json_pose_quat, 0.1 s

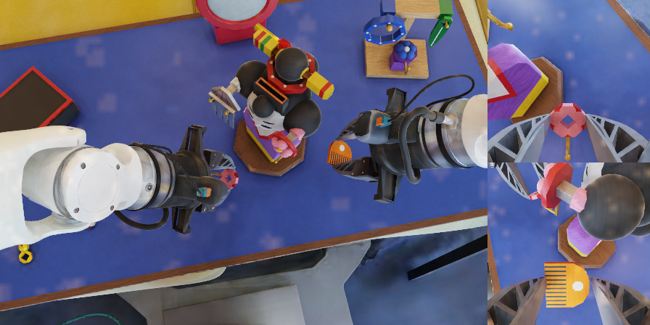R 315 -152 348, 28 50 -82, 94 -33 12, 37. L 323 20 287, 17 -59 -79, -85 31 -42, 29. Camera 78 31 1036, 34 -5 -94, -15 -99 0
{"right": {"position": [0.315, -0.152, 0.348], "rotation": [0.125, -0.767, -0.567, -0.273], "gripper": 0.037}, "left": {"position": [0.323, 0.020, 0.287], "rotation": [0.090, 0.496, -0.805, 0.314], "gripper": 0.029}}

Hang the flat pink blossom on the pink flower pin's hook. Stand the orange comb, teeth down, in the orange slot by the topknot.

{"right": {"position": [0.309, -0.135, 0.368], "rotation": [0.147, -0.717, -0.599, -0.324], "gripper": 0.000}, "left": {"position": [0.321, 0.014, 0.292], "rotation": [0.126, 0.528, -0.755, 0.368], "gripper": 0.000}}
